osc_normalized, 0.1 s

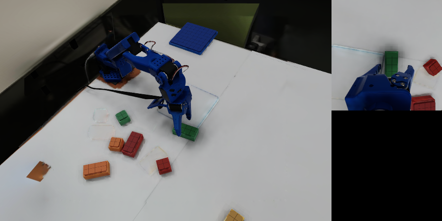R 308 -53 42, 28 -3 -96, 23 -97 10, 56. Camera 561 -362 626, -44 42 -80, 78 61 -11

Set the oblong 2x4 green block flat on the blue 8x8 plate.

[0.002, -0.001, -0.030, -0.001, -0.006, -0.002, 0.03]
